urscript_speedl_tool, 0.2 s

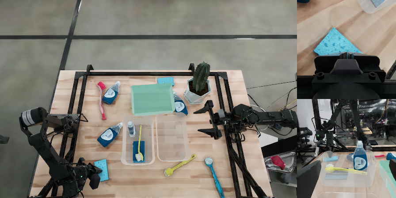R 229 833 273, -99 -3 -11, -11 4 99, 80. L -252 1017 71, 60 79 13, 69 -43 -58, 0. Camera 1043, 0 91 42, 100 0 0

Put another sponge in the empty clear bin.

speedl(in_tool([0.000, 0.000, 0.000, 0.00, 0.00, 0.00]), a=5) # right
rq_move(0) # right
speedl(in_tool([0.007, 0.009, -0.022, 0.00, 0.03, 0.01]), a=5) # left
rq_move(127) # left
